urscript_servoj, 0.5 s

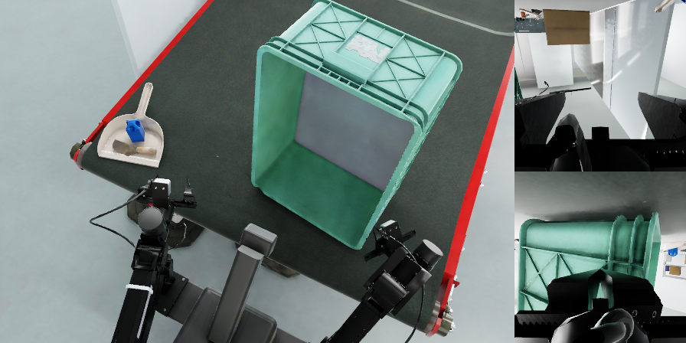R joints -21 114 49 21 -67 -45, 416 -237 96, 58 76 -29, -80 60 -4, 0. L joints 19 5 5 0 0 0, 232 330 229, 95 32 -3, -32 95 -1, 84. Camera -254 -177 1329, 48 23 -85, 45 -89 0
servoj([-0.3588, 1.9833, 0.8638, 0.3722, -1.1653, -0.7790]) # right
rq_move(255) # right
servoj([0.3348, 0.0960, 0.0789, -0.0075, 0.0070, 0.0015]) # left
rq_move(4) # left

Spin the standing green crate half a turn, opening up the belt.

servoj([-0.2738, 1.8840, 0.6543, 0.6105, -1.1497, -0.6071]) # right
rq_move(1) # left
